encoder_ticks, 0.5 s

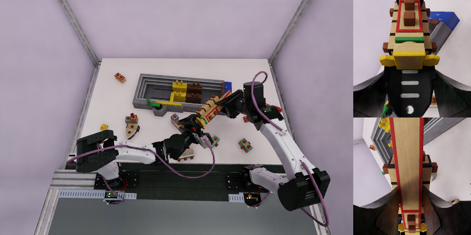R joints 14 64 57 -36 -11 68, 291 -167 212, 66 36 -66, -46 -50 -74, 31. L joints -75 89 37 48 -36 45, 223 -59 182, 77 -63 -6, -46 -50 -73, 63. Camera -168 6 935, 48 2 -88, 2 -100 -2
2210,2772,2694,1644,1928,2824,31,1193,3057,2473,2597,1644,2556,63

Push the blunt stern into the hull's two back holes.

2196,2780,2701,1642,1922,2815,0,1193,3055,2471,2594,1644,2555,22
